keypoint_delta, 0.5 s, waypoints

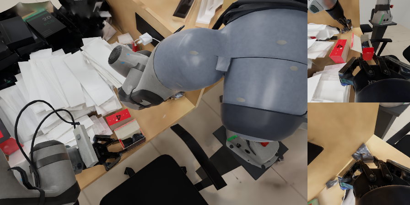R 72 778 463, 56 82 8, -13 18 -98, 43. L -120 775 223, 76 50 42, 48 0 -88, 43. Camera 810, 1 88 47, 100 -1 0

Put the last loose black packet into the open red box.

R503427448437541432435522514 L500500500502500496497500504
